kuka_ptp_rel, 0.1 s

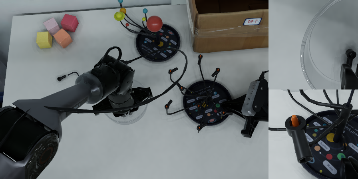R joints -6 130 -48 -84 -58 14, 355 -159 16, 31 79 -52, 93 -36 -1, 0. L joints -30 123 -78 2 49 -52, 343 98 24, 2 1 -100, 32 -95 -1, 9. Camera 20 -23 884, 40 11 -91, 2 -99 -11

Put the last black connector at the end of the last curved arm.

L: PTP_REL {A1 -0.07, A2 0.21, A3 0.04, A4 0.01, A5 -0.25, A6 -0.08}
L: GRIP(8.2)
